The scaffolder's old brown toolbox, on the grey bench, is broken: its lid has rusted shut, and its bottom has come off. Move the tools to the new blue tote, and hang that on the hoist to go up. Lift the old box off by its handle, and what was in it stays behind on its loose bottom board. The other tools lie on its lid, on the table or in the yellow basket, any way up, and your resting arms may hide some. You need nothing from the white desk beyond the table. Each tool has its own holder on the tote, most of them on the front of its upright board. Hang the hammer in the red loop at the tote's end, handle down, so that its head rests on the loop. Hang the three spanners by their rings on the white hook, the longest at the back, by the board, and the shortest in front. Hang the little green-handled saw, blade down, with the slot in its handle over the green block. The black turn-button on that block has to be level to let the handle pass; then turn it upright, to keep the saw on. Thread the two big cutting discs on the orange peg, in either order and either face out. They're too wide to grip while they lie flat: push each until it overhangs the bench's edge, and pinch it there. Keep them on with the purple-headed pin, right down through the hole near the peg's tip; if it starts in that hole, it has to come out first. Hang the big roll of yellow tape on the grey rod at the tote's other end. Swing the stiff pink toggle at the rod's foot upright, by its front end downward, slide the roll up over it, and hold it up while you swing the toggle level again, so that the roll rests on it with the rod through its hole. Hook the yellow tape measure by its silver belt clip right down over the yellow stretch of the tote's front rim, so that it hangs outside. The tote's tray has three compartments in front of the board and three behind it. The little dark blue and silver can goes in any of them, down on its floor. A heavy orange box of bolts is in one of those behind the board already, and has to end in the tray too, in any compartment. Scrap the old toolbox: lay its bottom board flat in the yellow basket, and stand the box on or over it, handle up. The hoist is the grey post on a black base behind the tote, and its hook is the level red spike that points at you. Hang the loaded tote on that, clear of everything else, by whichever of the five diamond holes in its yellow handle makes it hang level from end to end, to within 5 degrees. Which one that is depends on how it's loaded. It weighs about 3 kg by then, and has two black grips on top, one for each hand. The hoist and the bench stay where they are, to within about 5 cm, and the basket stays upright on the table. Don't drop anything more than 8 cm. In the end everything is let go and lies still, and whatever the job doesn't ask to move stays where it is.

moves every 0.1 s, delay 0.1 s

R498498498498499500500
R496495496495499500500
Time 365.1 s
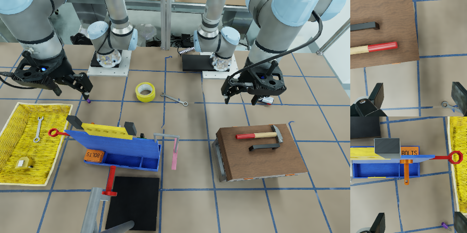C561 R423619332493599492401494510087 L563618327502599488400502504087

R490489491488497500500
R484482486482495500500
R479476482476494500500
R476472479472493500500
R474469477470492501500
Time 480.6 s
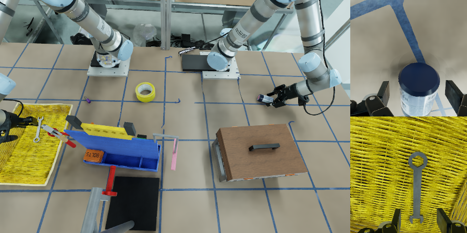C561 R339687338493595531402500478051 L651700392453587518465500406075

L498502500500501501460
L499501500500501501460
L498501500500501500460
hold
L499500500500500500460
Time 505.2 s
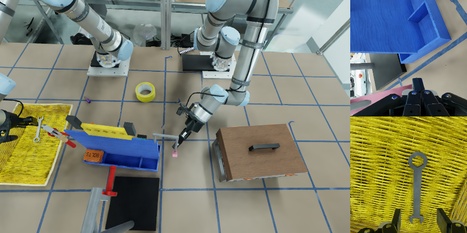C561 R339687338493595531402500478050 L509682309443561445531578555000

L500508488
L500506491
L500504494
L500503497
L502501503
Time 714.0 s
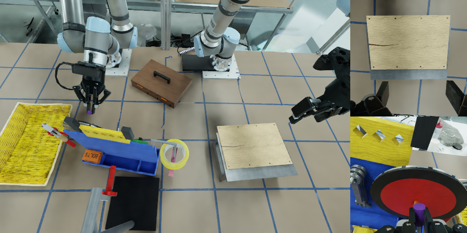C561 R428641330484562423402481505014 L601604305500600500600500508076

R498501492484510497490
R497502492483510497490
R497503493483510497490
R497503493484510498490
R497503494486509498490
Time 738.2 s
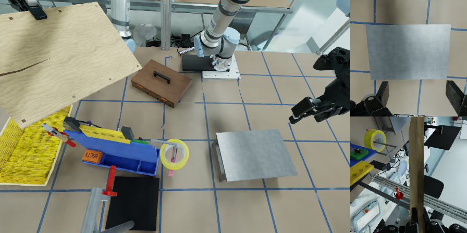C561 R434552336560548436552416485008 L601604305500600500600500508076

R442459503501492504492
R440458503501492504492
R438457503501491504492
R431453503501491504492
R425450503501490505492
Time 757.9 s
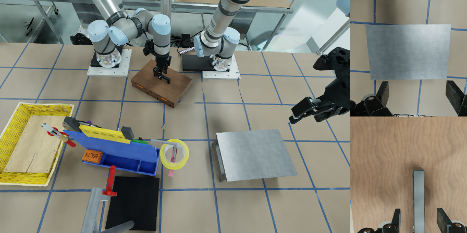C561 R494682418500600500553500584051 L601604305500600500600500508076

R500504500
R500504500
R499504500
R499504500
R499505501
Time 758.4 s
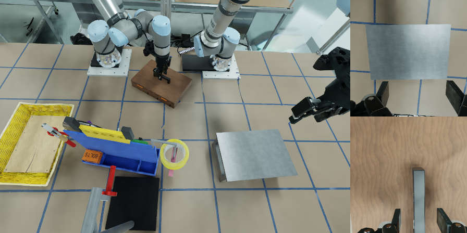C561 R494683418500600500553500584051 L601604305500600500600500508076

R499505500
R499505500
R499504500
R499503500
hold
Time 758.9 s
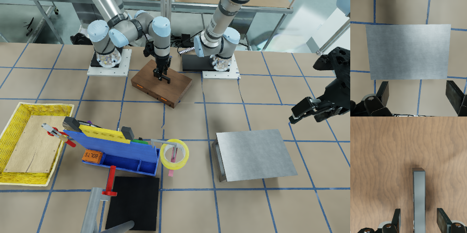C561 R494684418500600500553500585051 L601604305500600500600500508076

R499501500500500500460
R499501500500500500460
R500500500500500500460
hold
R500500500500500500462
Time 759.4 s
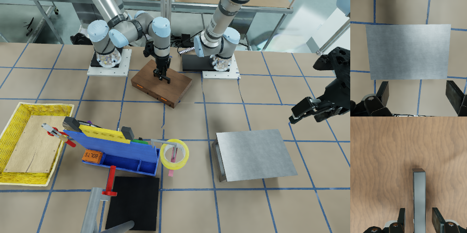C561 R494685418500600500553500585031 L601604305500600500600500508076

R500500500500500500476
R500499500500500500485
R500499500500500500485
R500499500500500500485
hold
R500496500
R500492500
R500481500
R501471499
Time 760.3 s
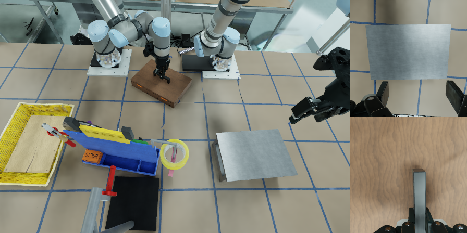C561 R493684418500600500553500585015 L601604305500600500600500508076

R501462499
R501456499
R501452499
R501451500
R501450500
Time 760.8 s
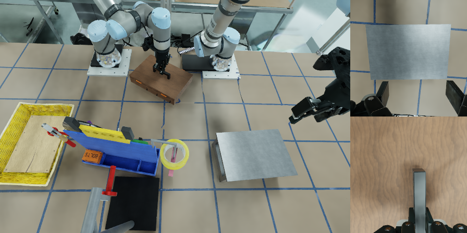C561 R493674418500600500553500585015 L601604305500600500600500508076

R501449500
R501461500
R501473500
R501484500
R501491500
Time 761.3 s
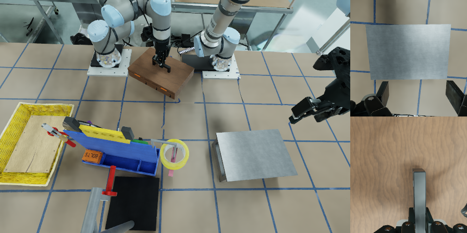C561 R493662418500600500553500585015 L601604305500600500600500508076

R501495500
R501497500
hold
hold
hold
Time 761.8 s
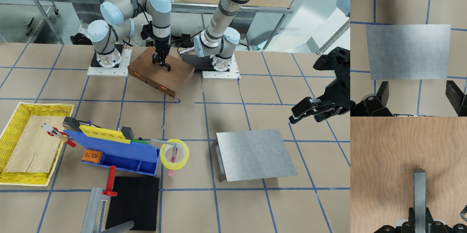C561 R494660418500600500553500585015 L601604305500600500600500508076

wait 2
R498501498
R493501491501502500490
R484500480501504500490
R473499467501508500490
R461498455501511501490
R448498444500514501490
R435497437500517501490
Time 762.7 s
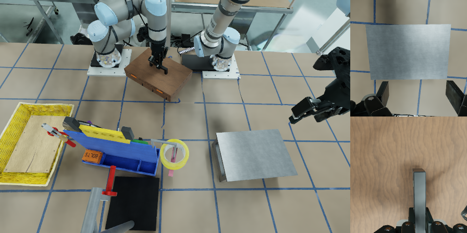C561 R488659411500600500558500581015 L601604305500600500600500508076

R421497432500520500490
R408497431501522500490
R396496433501524500490
R386496439501526500490
R410497456501520500490
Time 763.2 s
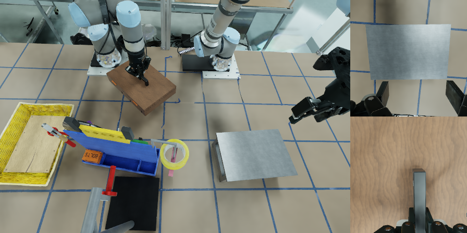C561 R464658391500600500574500568015 L601604305500600500600500508076

R404497463500521500490
R398497471500522500490
R385497476500525500490
R376497484500527500490
R373497494500527500490
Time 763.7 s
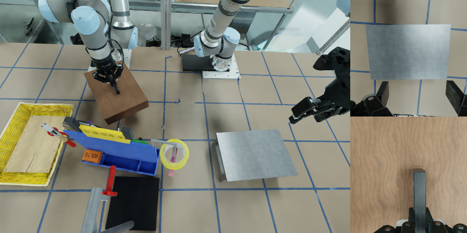C561 R433657379500600500588500548015 L601604305500600500600500508076

R375497504500527500490
R381497514501526500490
R389497522501525500490
R399498528501524500490
R411498532500522500490
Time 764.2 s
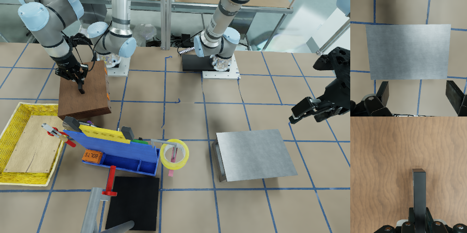C561 R397656380500600500598500522015 L601604305500600500600500508076

R424498533500519500490
R438499531500516500490
R452499527500513500490
R466500521500509500490
R479500514500506500490
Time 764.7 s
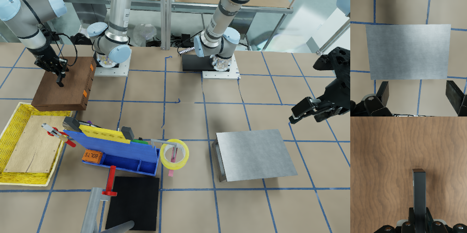C561 R375655389500600500600500503015 L601604305500600500600500508076

R488500509500503500490
R494501505
R498501503
R499501502
hold
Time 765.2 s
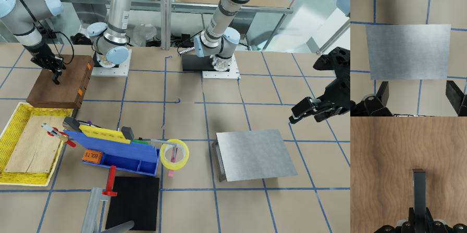C561 R371655391500600500600500499015 L601604305500600500600500508076

R497499497
R489494484
R478488464
R465482439
R455483413500501500490
R449488391
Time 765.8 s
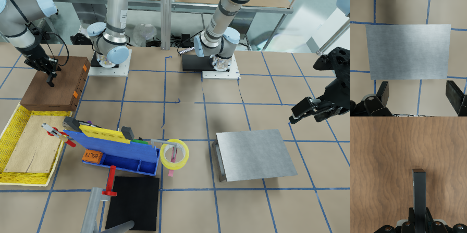C561 R366653384500600500600500499015 L601604305500600500600500508076

R447499372
R460503397
R464515391501501500490
R470525390
R475533389
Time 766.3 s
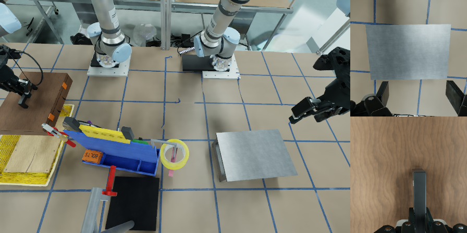C561 R352651352500600500600500498015 L601604305500600500600500508076

R480536397500501500490
R487533418
R492524445
R496516468
R498509483
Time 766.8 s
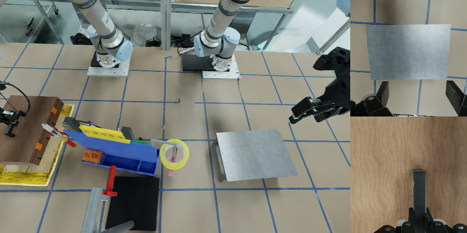C561 R346660324500600500600500498015 L601604305500600500600500508076

R499504492
R500502496
R500501498
hold
hold
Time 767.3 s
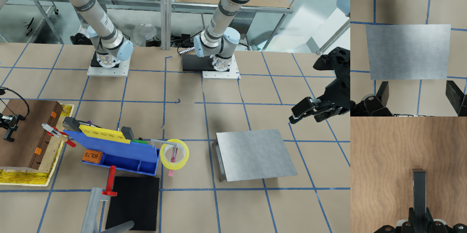C561 R345662321500600500600500497015 L601604305500600500600500508076

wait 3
R500506500
R500512499
R501517498
R501521498
R502522498
R501518498
R501517499
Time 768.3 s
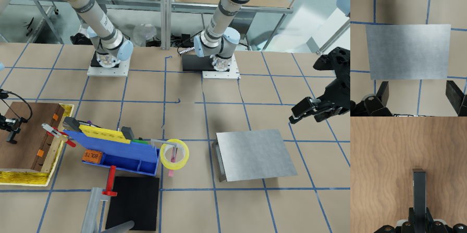C561 R345666320500600500600500497015 L601604305500600500600500508076

R501516500
R501515500
R501515501
R500514501
R500513501
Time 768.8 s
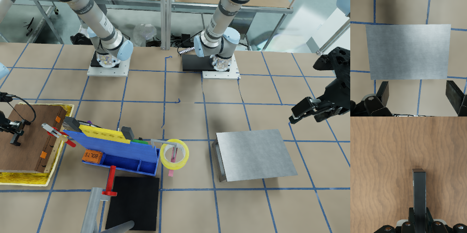C561 R346671320500600500600500497015 L601604305500600500600500508076

R500512501
R500510501
R500509501
R500509501
R500508501
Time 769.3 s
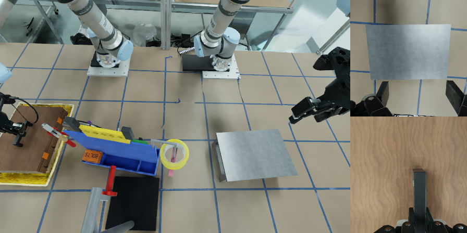C561 R346674320500600500600500497015 L601604305500600500600500508076

R500507501
R500507501
R500506501
R500506501
R500505501
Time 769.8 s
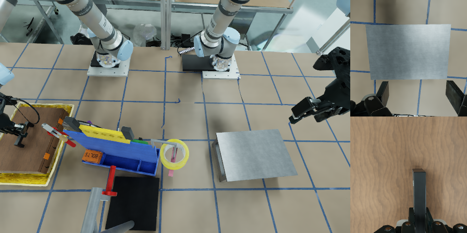C561 R346676320500600500600500497015 L601604305500600500600500508076

R500505501
R500505501
R500505501
R500505501
R500505501
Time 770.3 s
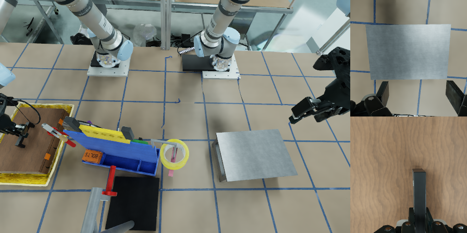C561 R346677320500600500600500497015 L601604305500600500600500508076

R500505501
R500505501
R500505501
R500504501
R500503501
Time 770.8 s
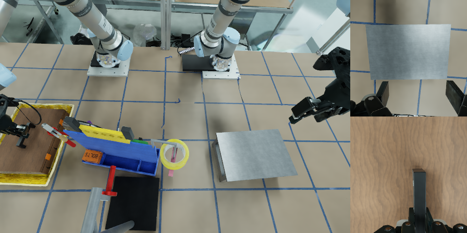C561 R346678320500600500600500497015 L601604305500600500600500508076

R500502501
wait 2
R501501501
R500502501
R500502501
R500503500
R500504500
R500504500
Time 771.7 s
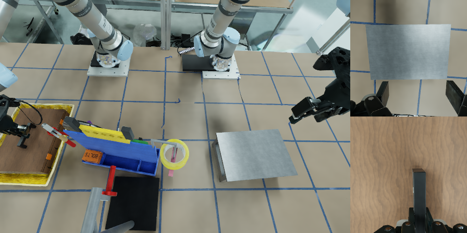C561 R346679320500600500600500497015 L601604305500600500600500508076

R500504500
R501502500
hold
hold
hold
R501500500500500500535
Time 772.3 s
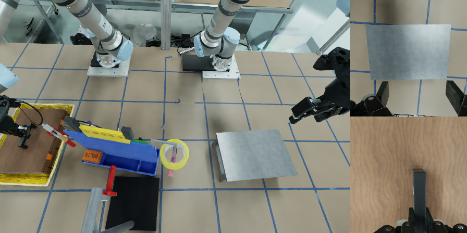C561 R346680320500600500600500497015 L601604305500600500600500508076

R501500500500500500535
R501492500500500500535
R501484500500500500535
R500462500500500500527
R500441499500500500513
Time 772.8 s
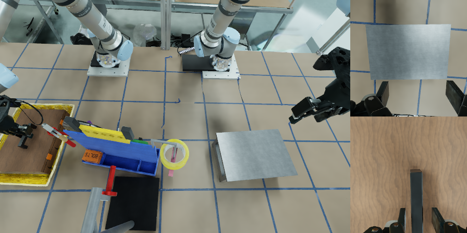C561 R346679321500600500600500497044 L601604305500600500600500508076

R499447499
R500459499
R500474499
R500485499
R500491499
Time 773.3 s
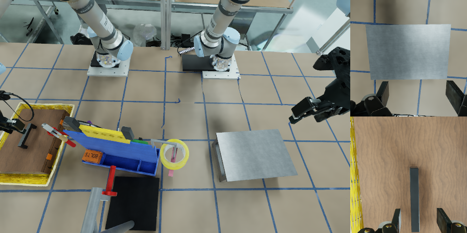C561 R346667320500600501600500497050 L601604305500600500600500508076

R499494499
R500496499
R500497499
hold
hold
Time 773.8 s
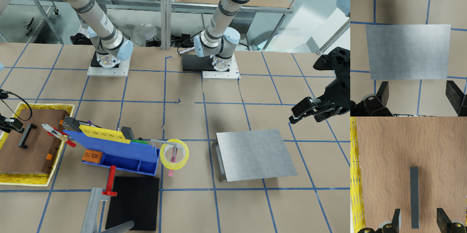C561 R346665320500600500600500497050 L601604305500600500600500508076

hold
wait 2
R502495502500502500500 L500500500500500500474
R504490504500504500500 L500500500500500500474
R504490504500504500500 L500500500500500500474
R506487505500505500500
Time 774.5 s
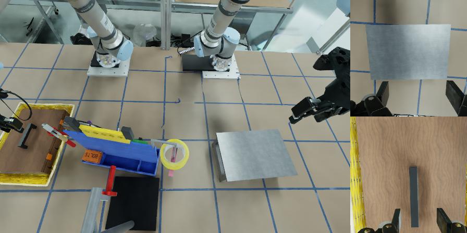C561 R346664320500600500600500496050 L601604305500600500600500508069

R507485506500506500500 L500500500500500500489
R508482507500506500500
R509481508500507500500
R509480508500507500500
R509479509500508500500
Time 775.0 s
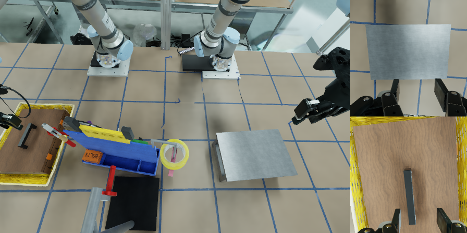C561 R348659322500600500600500490050 L601604305500600500600500508050

R508484507500506500500
R508484507500506500500
R508483507500506500500
R508482507500507500500
R509480508500507500500
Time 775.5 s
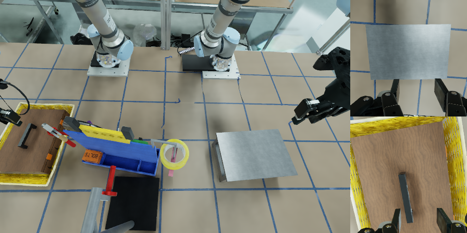C561 R351654324500600500599500483050 L601604305500600500600500508050

R509479508500507500500
R509479508500507500500
R509479508500507500500
R507483506500506500500
R507483506500506500500
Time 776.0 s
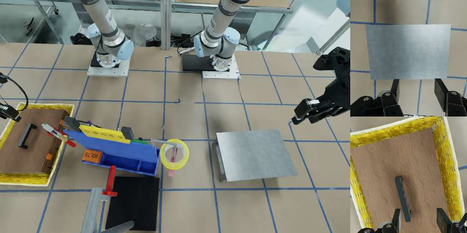C561 R353648326500600500597500476050 L601604305500600500600500508050

R507482506500506500500
R508481507500507500500
R509480508500507500500
R509479508501508500500
R509479508501508500500
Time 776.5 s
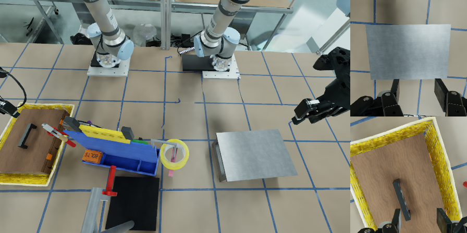C561 R356642328500600500595500469050 L601604305500600500600500508050

R509479508501508500500
R507483507500506500500
R507483507500506500500
R507483507500506500500
R508481507500506500500
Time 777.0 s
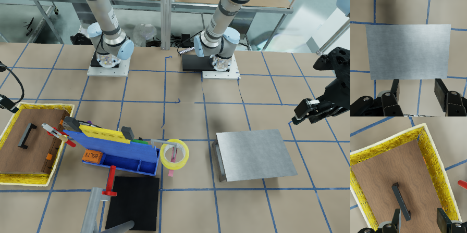C561 R358636330500600500593500462050 L601604305500600500600500508050

R509480507500507500500
R509479507500507500500
R509479508500507500500
R509478508500508500500
R507483506500506500500
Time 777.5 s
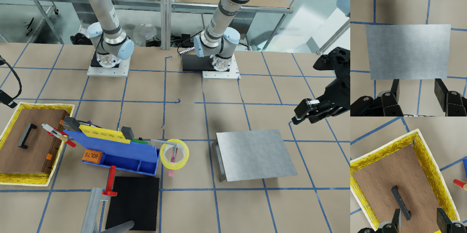C561 R361630333500600500590500456050 L601604305500600500600500508050

R507483506500506500500 L500500500500493500500
R508483506500506500500 L500500500500487500500
R508481507500507500500 L500500500500480500500
R509480508500507500500 L500500500500477500500
R509479508500507500500 L500500500500474500500
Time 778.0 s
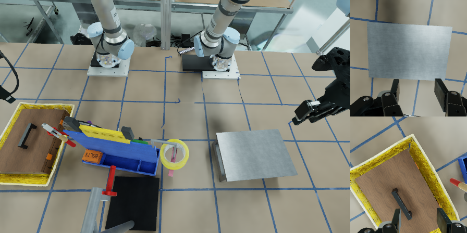C561 R363625334500600500587500450050 L601604305500600500598500517050

R509479508500507500500 L500500500500474500500
R509480508500507500500 L500500500500474500500
R507483506500506500500 L500500500500478500500
R507484506500506500500 L500500500500480500500
R506486505500505500500 L500500500500482500500
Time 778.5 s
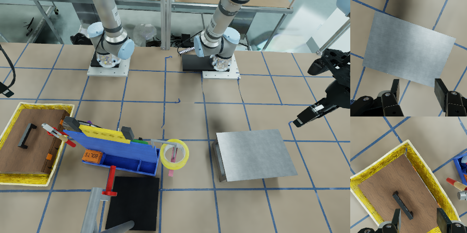C561 R366618337500600500583500444050 L601604305500600500591500542050

R506486505500505500500 L500500500500483500500
R505487505500505500500 L500500500500484500500
R505488505500504500500 L500500500500485500500
R504489504500504500500 L500500500500486500500
R504490504500503500500 L500500500500487500500
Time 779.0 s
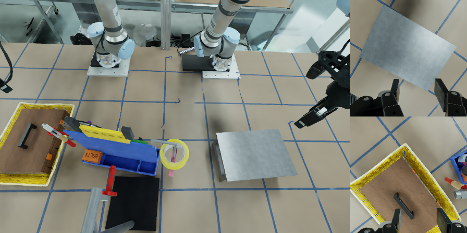C561 R368614338500600500580500440050 L601604305500600500582500557050

R504491503500503499500 L500500500500488500500
R504492503501503499500 L500500500500489500500
R503493503 L499500500500491500500
R503494503500503500500 L499500500500492500500
R503495502 L499500500500493500500
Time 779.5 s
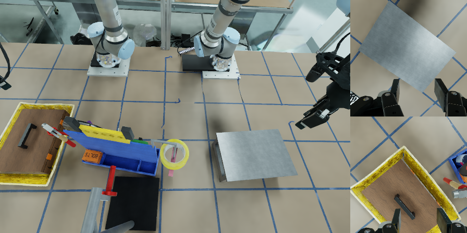C561 R369612339500600500578500437050 L601604305500600500574500567050

R502495502 L499500500500493500500
R502496502 L500500500500494500500
R502496502500501500500 L500500500500494500500
R502496502 L500500500500495500500
R501496502501502500500 L500500500500495500500
